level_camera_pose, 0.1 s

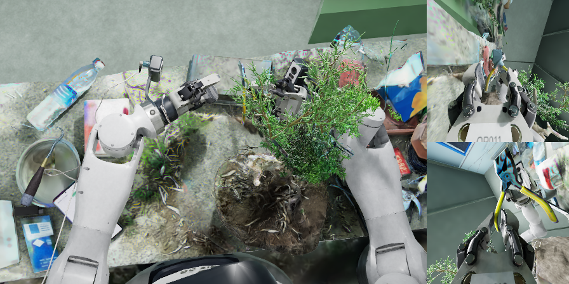R 80 1059 378, -94 -14 31, -30 78 -55, 13. L 2 1106 408, 83 13 55, 11 -99 6, 49. Camera 1257, 0 97 24, 100 0 0
R520765345406486531470578445013 L500776352583513555511401506049

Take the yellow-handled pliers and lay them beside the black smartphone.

R520765345406486531470578445000 L501777353583512555511401506050
